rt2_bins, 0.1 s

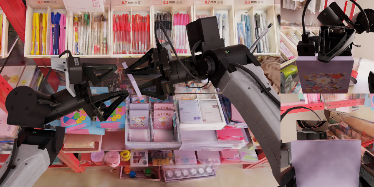R 301 11 349, -2 96 -28, -6 -28 -96, 71. L 286 56 366, 36 -92 18, -93 -33 18, 97. Camera 5 8 712, 57 -2 -82, -2 -100 1

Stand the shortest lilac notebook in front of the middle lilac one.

0 128 128 128 128 128 128 86 129 126 128 128 128 129 0
